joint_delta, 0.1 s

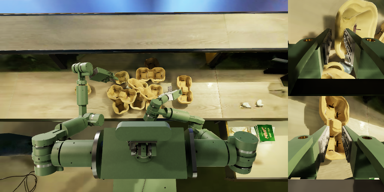R joints 131 -110 20 87 -12 -135 -132, 405 -227 153, 48 -48 -73, -2 -84 54, 20. L joints -118 -108 88 -86 -14 100 -29, 543 213 48, 18 -52 -83, 28 -79 55, 21. Camera -40 -5 1270, 35 0 -94, 0 -100 -1

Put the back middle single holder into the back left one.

R500500500500500500500502 L500500500500500500500482
